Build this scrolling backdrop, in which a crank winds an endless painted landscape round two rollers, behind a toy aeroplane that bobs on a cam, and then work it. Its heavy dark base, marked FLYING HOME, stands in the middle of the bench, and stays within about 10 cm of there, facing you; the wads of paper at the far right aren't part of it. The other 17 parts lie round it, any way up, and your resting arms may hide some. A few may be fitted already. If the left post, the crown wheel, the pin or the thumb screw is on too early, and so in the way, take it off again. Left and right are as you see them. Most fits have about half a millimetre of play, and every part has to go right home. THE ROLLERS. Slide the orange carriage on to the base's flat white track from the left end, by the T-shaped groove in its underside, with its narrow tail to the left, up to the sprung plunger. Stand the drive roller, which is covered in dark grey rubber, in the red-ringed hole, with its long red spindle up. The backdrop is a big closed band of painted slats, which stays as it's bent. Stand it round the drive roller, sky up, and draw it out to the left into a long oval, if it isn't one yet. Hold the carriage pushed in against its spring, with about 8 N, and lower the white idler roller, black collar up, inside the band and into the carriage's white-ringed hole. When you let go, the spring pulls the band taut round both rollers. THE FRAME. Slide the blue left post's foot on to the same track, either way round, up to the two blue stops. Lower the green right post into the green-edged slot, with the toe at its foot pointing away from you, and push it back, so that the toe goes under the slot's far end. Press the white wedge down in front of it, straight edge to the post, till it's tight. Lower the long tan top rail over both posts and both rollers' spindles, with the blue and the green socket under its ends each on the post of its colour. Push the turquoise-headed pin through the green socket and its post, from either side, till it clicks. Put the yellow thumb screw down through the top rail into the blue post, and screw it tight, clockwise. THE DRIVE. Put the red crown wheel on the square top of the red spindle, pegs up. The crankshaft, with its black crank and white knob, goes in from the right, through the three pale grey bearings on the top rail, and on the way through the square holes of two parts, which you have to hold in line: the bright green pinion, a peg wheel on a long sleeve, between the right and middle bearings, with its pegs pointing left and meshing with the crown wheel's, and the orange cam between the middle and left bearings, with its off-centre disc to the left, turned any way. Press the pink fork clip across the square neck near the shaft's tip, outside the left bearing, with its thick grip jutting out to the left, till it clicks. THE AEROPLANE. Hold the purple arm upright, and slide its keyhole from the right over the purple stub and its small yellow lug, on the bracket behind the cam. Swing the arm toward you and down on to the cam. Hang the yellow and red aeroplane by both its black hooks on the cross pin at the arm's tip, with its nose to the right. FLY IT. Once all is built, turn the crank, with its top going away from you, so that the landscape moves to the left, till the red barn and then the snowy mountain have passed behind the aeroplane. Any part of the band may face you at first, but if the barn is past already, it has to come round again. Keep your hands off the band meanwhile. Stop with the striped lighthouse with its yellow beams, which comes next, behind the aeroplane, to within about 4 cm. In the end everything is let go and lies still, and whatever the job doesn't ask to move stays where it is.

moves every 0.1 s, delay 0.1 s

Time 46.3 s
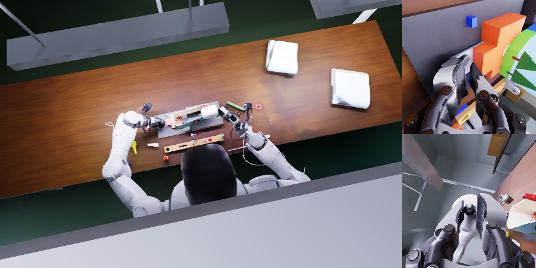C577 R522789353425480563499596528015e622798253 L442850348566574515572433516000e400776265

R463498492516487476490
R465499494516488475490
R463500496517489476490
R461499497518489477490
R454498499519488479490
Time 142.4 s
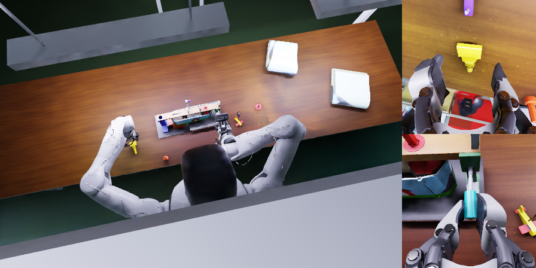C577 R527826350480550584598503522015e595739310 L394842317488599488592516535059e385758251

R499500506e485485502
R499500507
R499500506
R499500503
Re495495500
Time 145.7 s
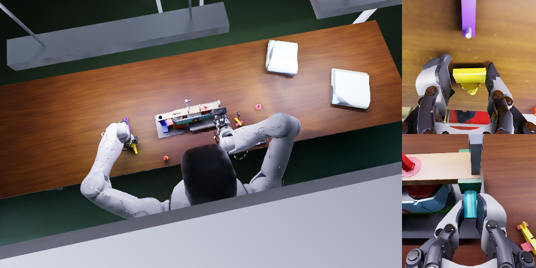C577 R525825358480550584598502522015e586731311 L393855316502600494594500533042e384762247

L501492499
L501483500
L499478501
L499477502
L500485502
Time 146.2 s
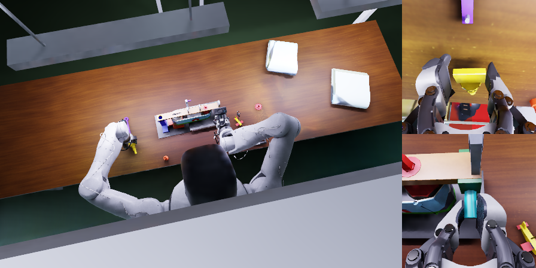C577 R525825358480550584598503522015e586731311 L393849315502600494594501533042e383760245

L500494502
hold
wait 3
R500500500500500500522 L507475511508504503490
R500500500500500500522 L513452522517509506490
R503494491500500500517 L522444534525513507490
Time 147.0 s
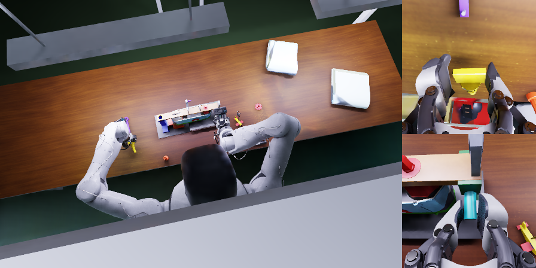C577 R525825359480550584598502522026e586731311 L395841318498600501596501529042e381758243

R505489481 L526449536527514507490
R506486476 L531454534528514505490
R506486476 L533457533529514504490
R524482495489506498511e519465478 L536462530528514503490
R543478514479513497511e527447462 L540466527528515502490
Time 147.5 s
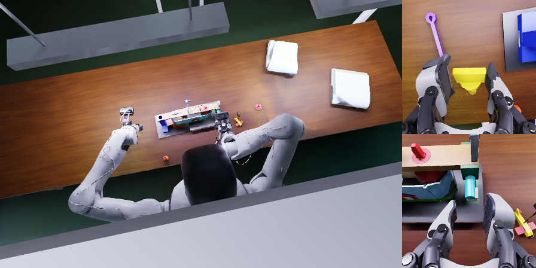C577 R529821349482554582598502520038e591727307 L409815337494585552600503506042e378753234

R552473531479517498512 L542469523528515500490
R556482533478517499506 L543471519527514498490
R559492533477516501510 L544477515527514497490
R560498533477515502507 L546482512527514496490e502518497
R561505532477513502509 L539499505522511496490e503523501
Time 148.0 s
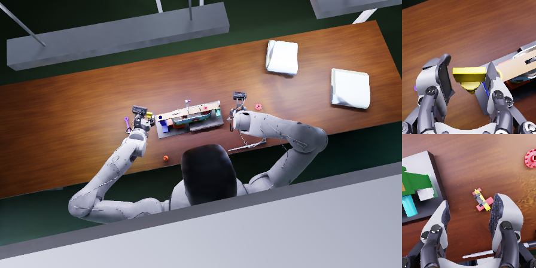C577 R555817360500587550600503493056e600711293 L431798350514545588598506481042e378755230

R561511532478511503505 L534510502518510495490
R559521529479508502505 L518513500508506497490
R557529527480507501500 L504510499
R549540522483505500500e490551534
R543548519486503500500e490562532
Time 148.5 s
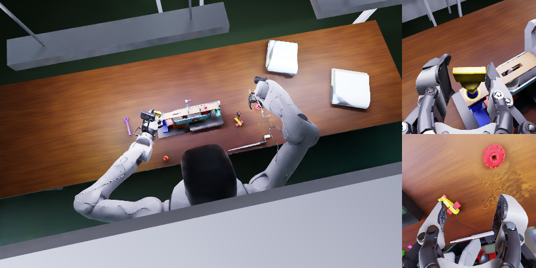C577 R583826374500599512598502478064e596720301 L442799351526526593596506472042e379762230

R526548509490503501500
R516543505495502499500
R503524500
R501509499
hold
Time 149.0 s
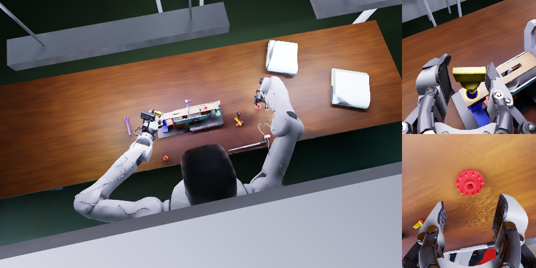C577 R593843378500600500597500475064e592740311 L442799351526525593596506472042e379762230

hold
R498500499
R498500499
hold
hold
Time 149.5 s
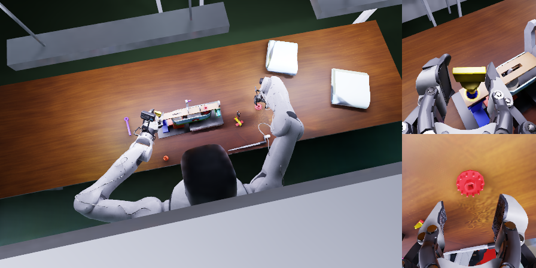C577 R593843378500600500597500475064e592740311 L442800351526525593596506472042e379762230

hold
L499507500
L499514500
L499519499
L500517499
L500514499
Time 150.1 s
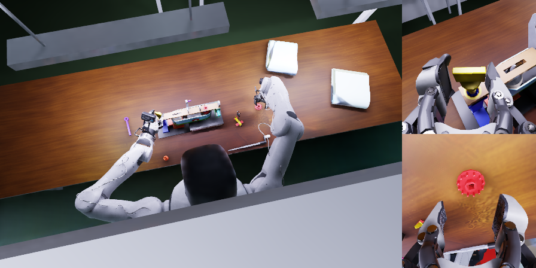C577 R593843378500600500597500475064e592740311 L441804351526525593596506472042e380764231

L501508500
L501507500
L500507500
L500508499
L500508499
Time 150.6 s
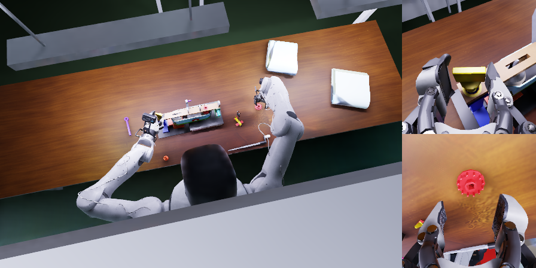C577 R593843378500600500597500475064e592740311 L441808351526525593596507472042e380765232

L500510499
L500512498
L500512498
L499512497
L499512497
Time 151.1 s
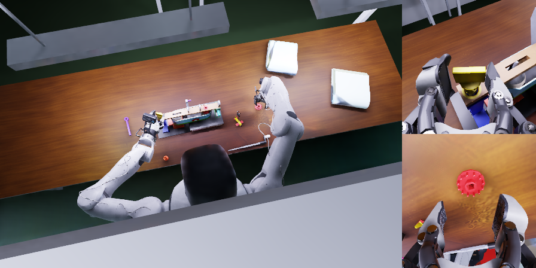C577 R593843378500600500597500475064e592740311 L442808352526522594596507471042e380766232

L498512497
L498512496
L498512496497500500490
L498512496497500500490
L498512497497499500490
L498512497497499500490
L499512496497500500490
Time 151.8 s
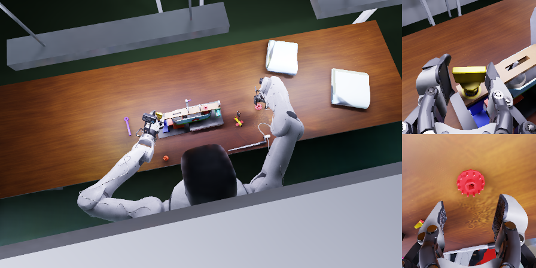C577 R593843378500600500597500475064e592740311 L442808352526522594596507471042e380766232

L499512496496500500490
L498512496496499500490
L498512497496499500490
L499503499
L499503499
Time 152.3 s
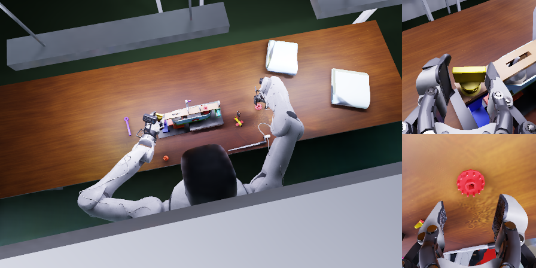C577 R593843378500600500597500475064e592740311 L442810351526524593596506472042e381767232

L499502499
L499502499
L499502499
L499502499
L500502499
L500502499
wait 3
L499502500500500500518
L499502500500500500518
L500499500500500500514
L501496501
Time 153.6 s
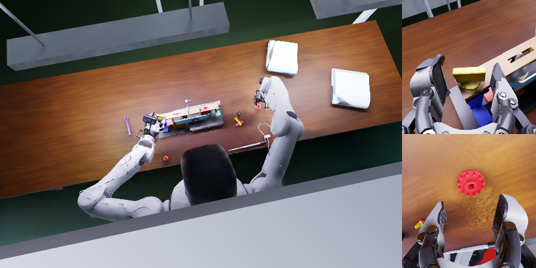C577 R593843378500600500597500475064e592740311 L441812351526526593596506472057e381767232

L501496501
L501496501
L501496501
L498495493
L495494484
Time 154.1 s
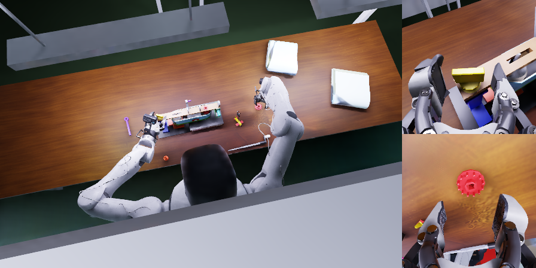C577 R593843378500600500597500475064e592740311 L442811350526525593596506472059e380766231

L494496480
L494497479
L495483481496508508495
L497469483492515516495
L494465495494518521492
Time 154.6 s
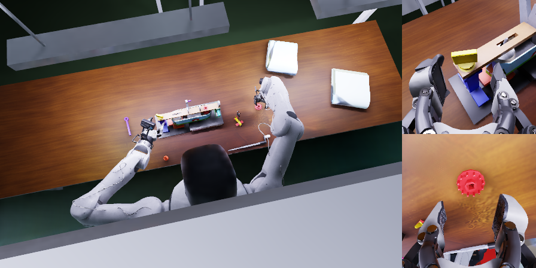C577 R593843378500600500597500475064e592740311 L440806340532533589592511463056e378759224

L497475501493520523494
L496484506492519523494
L498485509493519522500
L500489510492520522495
L500491510492520522500
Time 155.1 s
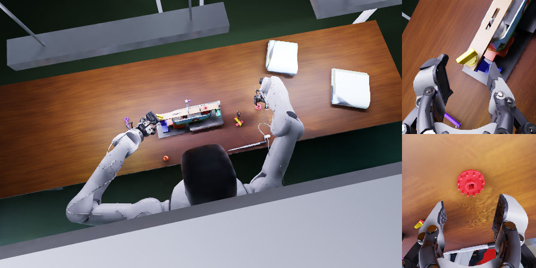C577 R593843378500600500597500475064e592740311 L439799339543563565561533428047e378753228

L501492512492520522500
L502494512492520521500e514504548
L503497512492520521495e518500549
L504499512491520521495
L504502512491520522500
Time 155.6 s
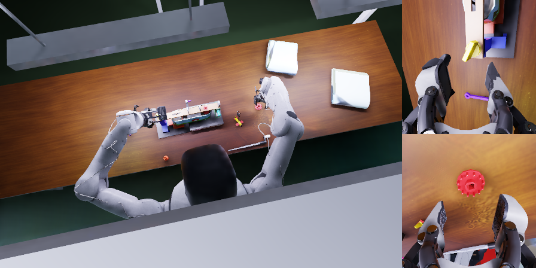C577 R593843378500600500597500475064e592740311 L439797342533586540518536408043e383753248

L504504512491520522500
L492513511490521527500e574367538
L479519512490521532500e595382541
L465511511493514528500e578413527
L459499511497506521500e552445511
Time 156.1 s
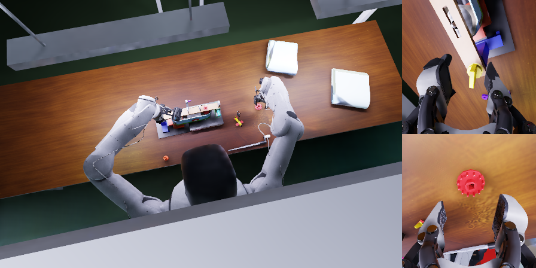C577 R593843378500600500597500475064e592740311 L450805345518597516475520405040e401723268

L471492509501500511500e520478500
L492498502
L498501499
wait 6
L501511500500498500492
L502521501501496500492
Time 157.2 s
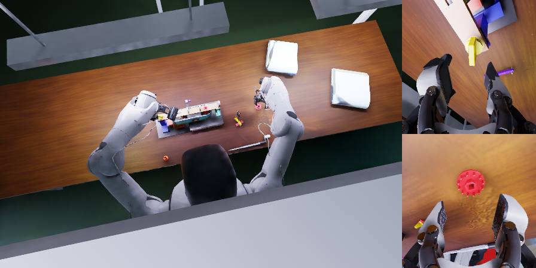C577 R592843378500600500597500475064e592740311 L441804348505599515471516406039e413711271

L502528498500496500488
L502528497499496500492e511503509
L501518497499498500470e511499506
L500506498499500501473
L499500500500500500486
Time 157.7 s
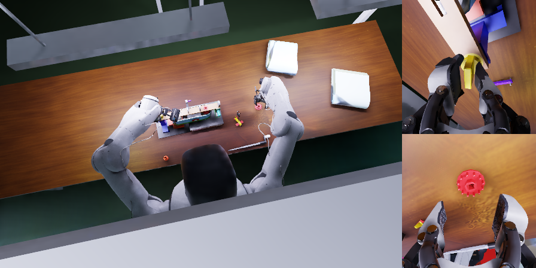C577 R592843378500600500597500475064e592740311 L442814348505599516476516404012e416712274

L500500502501500500490
L500500502501499500490
L500500502501499500490
L500500501498511501490
L500500501496523502490
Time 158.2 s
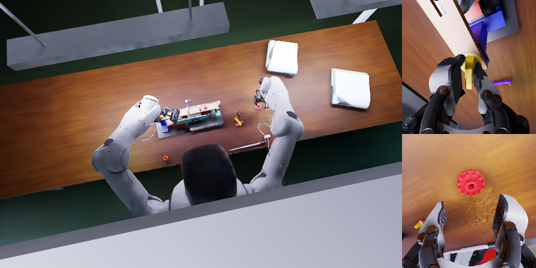C577 R592843378500600500597500475064e592740311 L442814347505599515473516405010e416712274

L500500502496525502490
L500500502496525502490
L500500502496525502491e520496509
L500500502496525503491e528491510
L499500502497526505491
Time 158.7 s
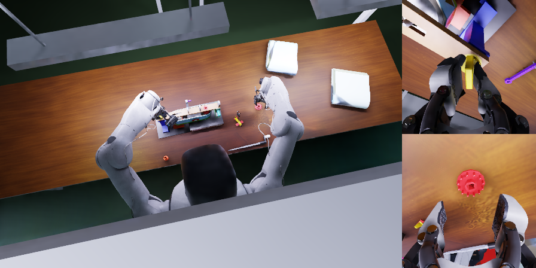C577 R592843378500600500597500475064e592740311 L442814347506600504431507428009e419715277

L499500501498526504491
L499500502499526503491
L498500502500527503491
L499500502501527502491
L500500502501527502491
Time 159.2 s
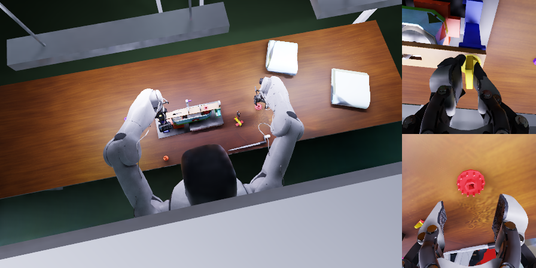C577 R592843378500600500597500475064e592740311 L441815347502600499405501470009e426713280

L500500502501527501491
L500500503501527500491
L500500503501527501491
L501500503501527501491
L501500503502527502491
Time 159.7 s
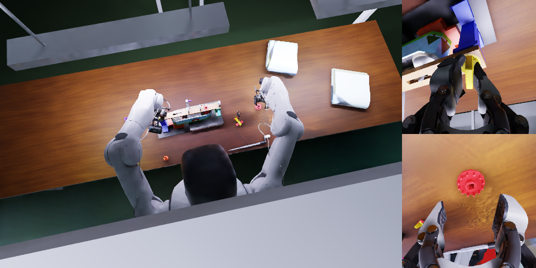C577 R592843378500600500597500475064e592740311 L441815347500600499403500522009e427713280

L502500503502527502491
L502500503502515501540e496501499
L503500502501503500540e495502500
L503500500500500499538
L501501500500500500518
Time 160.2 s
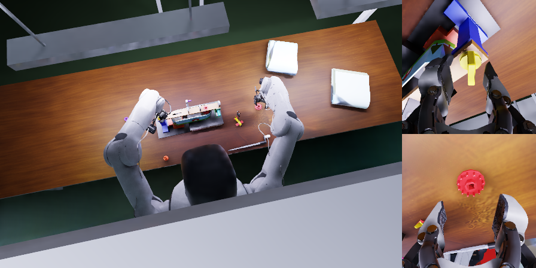C577 R592843378500600500597500475064e592740311 L441815348497600501413497549043e427712279

L501500501500500500506
L501500500
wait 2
L500500500500479498500
L500500500499460497500
L500500500499455497500
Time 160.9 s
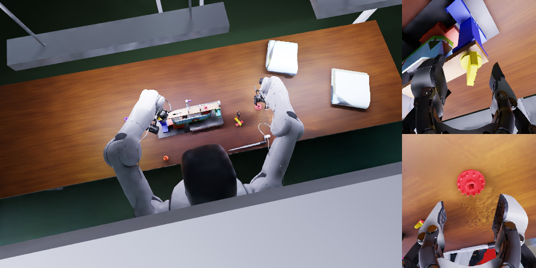C577 R592843378500600500597500475064e592740311 L441815348498600501404498529054e427713279

L501500500500455499500
L501500501500456498500
L502500501501456497500
L501500501503455495500e477507494
L502500499504455494500e469509490
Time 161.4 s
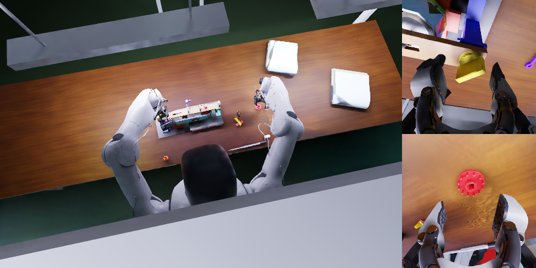C577 R592843378500600500597500475064e592740311 L441815348502600502416502445054e423715279

L502501499506455493500
L503501499508456493500
L502501497507451496500
L498499495506444498500e518473494
L494499494501437501500e527475501
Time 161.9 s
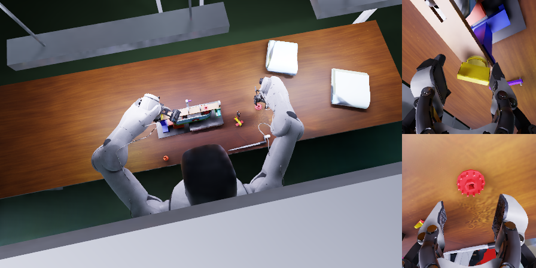C577 R592843378500600500597500475064e592740311 L443815350507598517472518406055e414716275

L492500492496433502500e530484506
L491500490491430500500e526496511
L492501489487430498500e519506513
L495500490486432495500e510514513
L500502492488437492500e501518511
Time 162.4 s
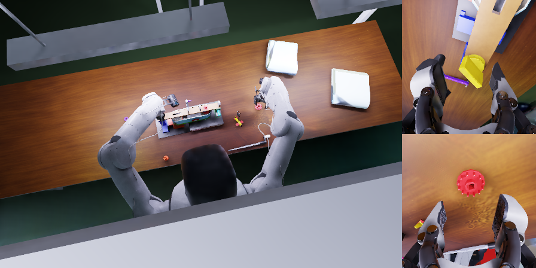C577 R592843378500600500597500475064e592740311 L441814349495599511559512420055e422712277

L503501497494467495460
L502501500499494498460
L501500500500500500460
L500500500500500500476
L500500500500500500491
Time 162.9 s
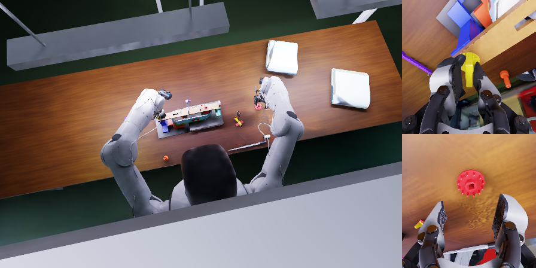C577 R592843378500600500597500475064e592740311 L441815348498600502587503451009e422716279

L500500500500500500491
L500500500500500500491
L500500500501512502491
L500500500502524503491
L500500500503527504491
L500500500504527504491
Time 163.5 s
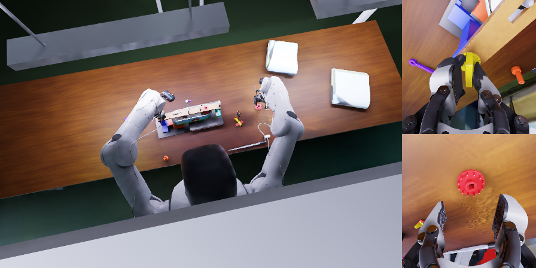C577 R592843378500600500597500475064e592740311 L441815348496600505573506432009e422715279

L500500499505527504491e489497493
L500500499505527503491e485499492
L501500500504527501491
L501501500504527501491
L500500500503527500490
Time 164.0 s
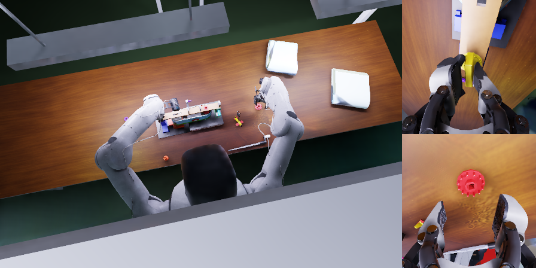C577 R592843378500600500597500475064e592740311 L441815348495599516529516406010e417714276

L501500499502527500490
L501500500500527500490
L501501500499527500490e485514498
L501501500497526500490e488515501
L501501500496527500490
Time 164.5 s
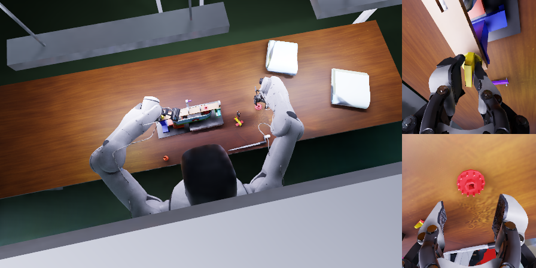C577 R592843378500600500597500475064e592740311 L441815348503599516478517404010e412717274

L501501501495527501490
L501501500495526501490e517496509
L500500500495527504490
L499500500495527505490
L500501500496528504491
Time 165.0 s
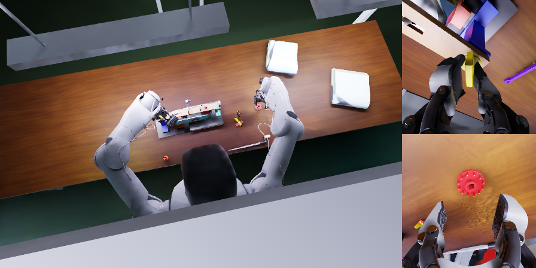C577 R592843378500600500597500475064e592740311 L441815348505600505432507427009e415718277

L500500500497527504491
L499500500499527503491e518492504
L499500500499528503491e514493502
L499500500500528503491
L500500500500527501491
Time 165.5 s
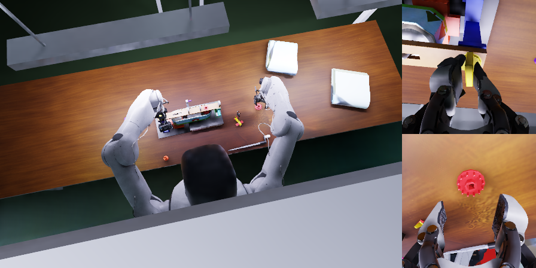C577 R592843378500600500597500475064e592740311 L441816348501600500404501470009e424716280

L500501499500527501491
L500501500500527501491
L501500500500528501491
L502500500500528501491
L502501500501528502490
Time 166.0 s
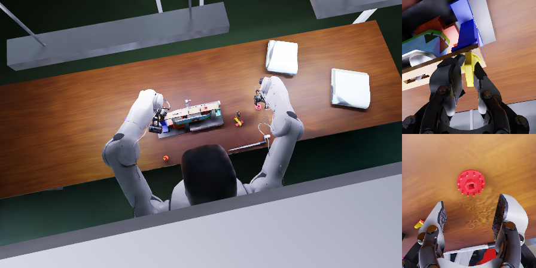C577 R592843378500600500597500475064e592740311 L440816348500600500402500521011e425715280

L502501500501528502488
L502501500501516501486
L502501500500505500483
L502501500500502500482
L502501500500501500482
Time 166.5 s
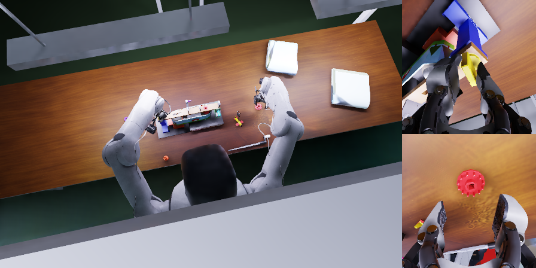C577 R592843378500600500597500475064e592740311 L440816348498600501412498548018e425714279

L502501500
L502501500
L502501500
L502501500
L502501500
L502501500
L502501500
L502501500
L502501500
R500515500 L502501500
R500529500 L502501500
R500524497 L502501500
R500519498 L502501500
R499519502 L502501500
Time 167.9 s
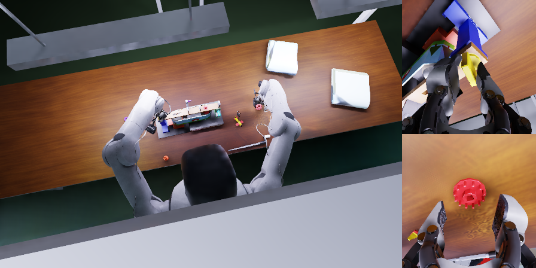C577 R593851378500600499597500475064e591745312 L440816348498600501412498548018e425714279

R499515500 L502501500
R499506500500499500464 L502501500
R499500501501499500464 L502501500
R500500501501500500477 L502501500
R500500500500500500486 L502501500
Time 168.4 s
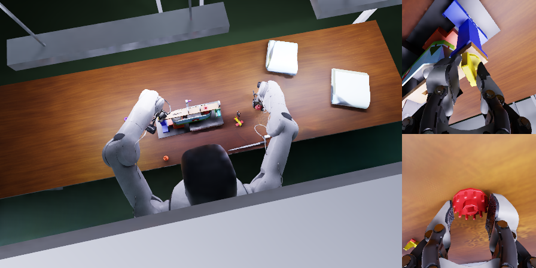C577 R592855378500600500597500476044e590749313 L440816348498600501412498548018e425714279

R501500500500500500485 L502501500
R500500500500500500485 L502501500
R500492500 L502501500
R500483500 L502501500
R501477501 L502501500
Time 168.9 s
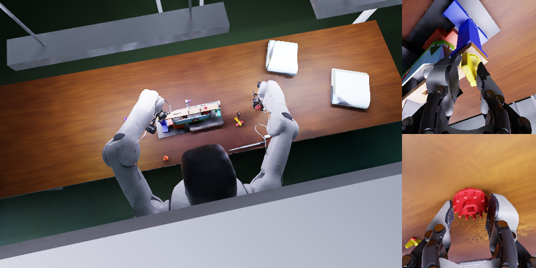C577 R592854378500600500597500476044e591747312 L440816348498600501412498548018e425714279

R501477501 L502501500
R501486500e508493496 L502501500
R501495500e506499498 L502501500
L502501500
L502501500
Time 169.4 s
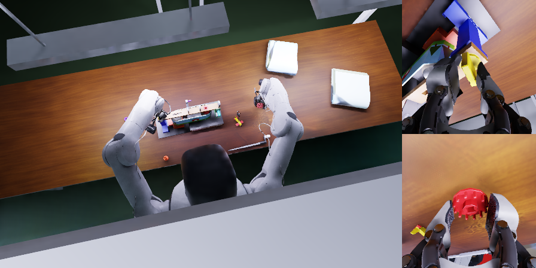C577 R593847378500600500597500476044e593741311 L440816348498600501412498548018e425714279

L502501500
L502501500
L502501500
L502501500
L502501500
L502501500
L502501500
L502501500
L502501500
R485478498501491502490 L502501500500501500533
R470455495503482503490 L502501500500501500533
R460445497505476504490 L502494500500493500525
R457448496506474504490 L500486500500486499507
R454454493505472503490e505472486 L500481500500484499500
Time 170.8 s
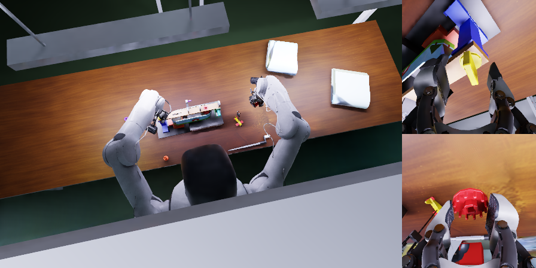C577 R582834376495600503600505499044e595730307 L441815348498600501411498545048e425714279

R451456493504470503490e503479489 L499481501500483499500
R447461493504469504490 L500481502500484498500
R448465493504468502490 L499480502500484498500
R446469492503468500490 L499487502500490499500
R447472493503468499490 L499495501
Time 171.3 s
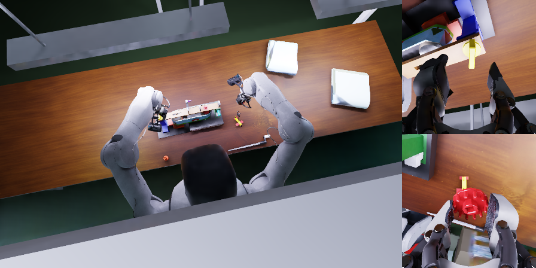C577 R554812371487599504582508557044e592719303 L441806348500600500401500515049e425711277

R447476492503468498490e480497505
R448479493503468497490e479501507
R446486492502469497490
R446490492502469496490
R447498491502469494490
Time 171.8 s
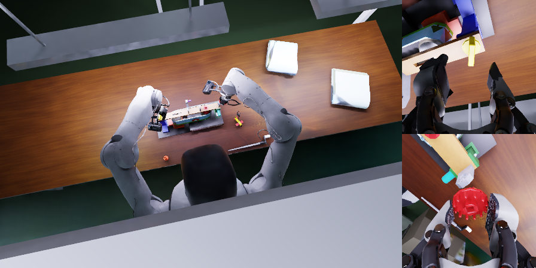C577 R528802366490600501536503593044e580717306 L441806348500600500401500514049e425710277

R449504492502470493490
R457512493501475493490
R465516495501481495490e469518508
R482511497501490497490e486513505
R493504498
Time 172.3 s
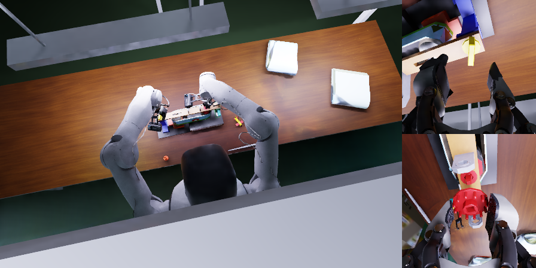C577 R507805363501600501492499600044e562721309 L441806348500600500401500514049e425710277

hold
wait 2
L508501493502487501500
L515502486503473501500
L519502482503471500500
L518501482503471500500
